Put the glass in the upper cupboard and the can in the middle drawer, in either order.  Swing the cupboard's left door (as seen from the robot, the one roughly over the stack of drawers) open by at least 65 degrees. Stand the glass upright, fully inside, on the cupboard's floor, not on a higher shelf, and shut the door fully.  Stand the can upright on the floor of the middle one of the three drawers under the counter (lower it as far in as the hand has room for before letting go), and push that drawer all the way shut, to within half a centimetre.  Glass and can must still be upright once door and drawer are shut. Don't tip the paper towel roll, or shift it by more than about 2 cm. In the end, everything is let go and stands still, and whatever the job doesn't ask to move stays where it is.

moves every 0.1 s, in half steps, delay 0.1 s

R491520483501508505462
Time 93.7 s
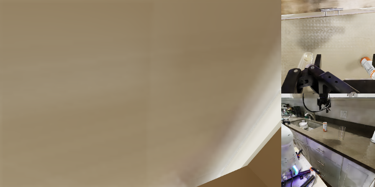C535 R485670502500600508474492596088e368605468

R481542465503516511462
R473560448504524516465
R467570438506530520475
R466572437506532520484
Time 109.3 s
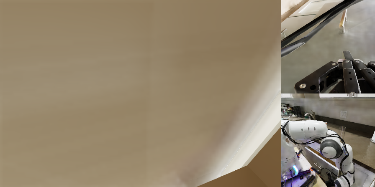C535 R466831459499529596509405529000e453694423

R494386424464498483500
R503374437462502482500
R511368451460504481500
R518364471460508481500
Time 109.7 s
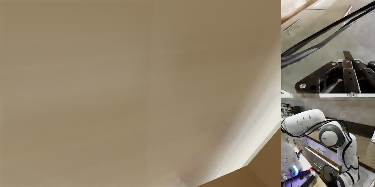C535 R469820446503546589502411545000e453675422

R521362485462508482500
R525364501462510482500
R528366508460510481500
R537378513456512480500
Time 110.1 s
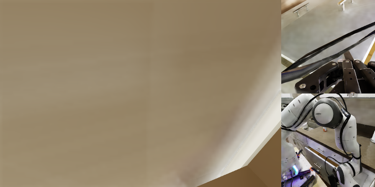C535 R476805441514560579498421561000e450653428

R545388518454514479500
R553424525454514479500
R554458530456514480500
R539496528464512485500
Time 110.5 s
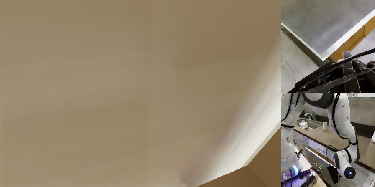C535 R486793441528574561497437578000e446635439

R525526524473508491500
R510542515481506493500
R505550508484506495500
R502556504486506496500
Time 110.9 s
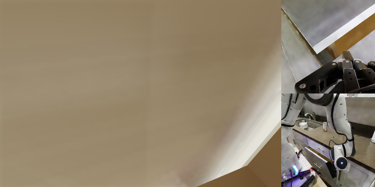C535 R491796445535580549500448585000e447634443

R506560501488506497500
R495550497491500504500
R480538490492494509500
R464522483496488514500
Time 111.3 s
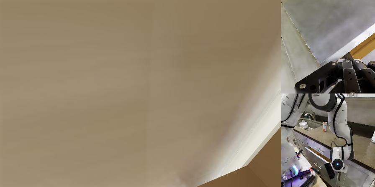C535 R490803445537582544504451587000e451639442

R443514477498486520500
R425512473499484525500
R414512469498486527500
R406510466500486528500
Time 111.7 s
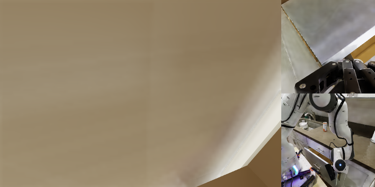C535 R487805444530583547502450587000e451640442

R404508470500484528500
R423504477499488521500
R430502481500488519500
R437500488501490517500
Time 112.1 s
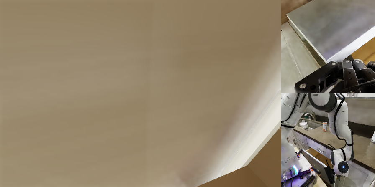C535 R477806439519585549503450587000e451640441

R442498491503488518500
R453498493502490513500
R456498495502492513500
R459498494503492511500
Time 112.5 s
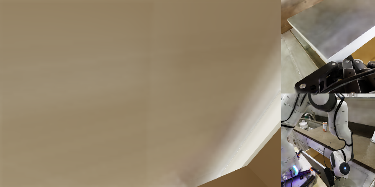C535 R472806438513586550503449586000e451640441

R457498493503492511500
R457496493503492511500
R457496493503492511500
R453498493502492513500
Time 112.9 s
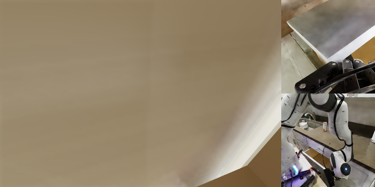C535 R470806437510585551503448586000e451640442

R454498491500492512500
R456500492500492512500
R456500492499494509500
R456500492499494509500
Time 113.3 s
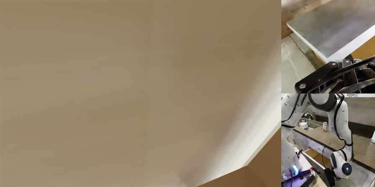C535 R470805437508585552503448585000e451640442

R456500492499494509500
R456500492499494509500
R456500492499494509500
R456500492499494509500
R468476495499494506500
R482450499499492506500
R495422501498492503500
R510398506496492502500
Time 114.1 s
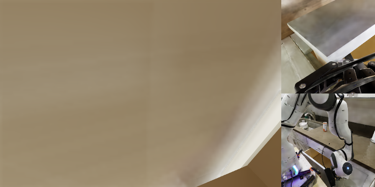C535 R470804437506586551502449586000e451638443

R519378514496492500500
R524366522494494499500
R519346523491494499540
R511330525490496501540
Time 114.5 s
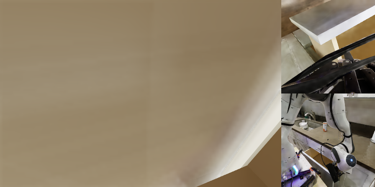C535 R474792435504588548500452588001e445629450

R503316523486496503540
R494356525490498501540
R491354527490500501540
R484352526487500502540
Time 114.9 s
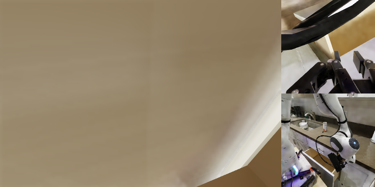C535 R478771435502591541499459591035e430615458

R485338521485498502540
R491322527485498502539
R488364528491500499530
R486364527488500500521
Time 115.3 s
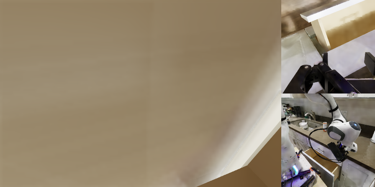C535 R479751435499595532500468595071e411606463

R485366533486500503512
R491352539482500506500
R501344559481500505500
R509342571479500504500
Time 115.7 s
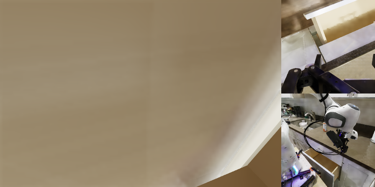C535 R481732439498597526501474597088e392603467

R513362587480502502500
R516380601479502504500
R514416600484502504500
R513444594485502505500
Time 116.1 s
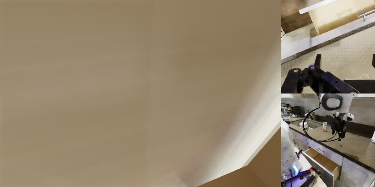C535 R486712453499598517502483598088e379603472

R513462587488502504500
R506476560492502505500
R507480562492502505500e499500495
R510484569495502504500
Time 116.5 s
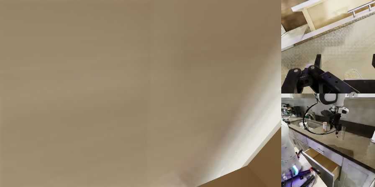C535 R489707466499599512503488599087e376603475

R516484582495502504500
R513488567495500504500
R516490570495500504500
R520494575495502504500
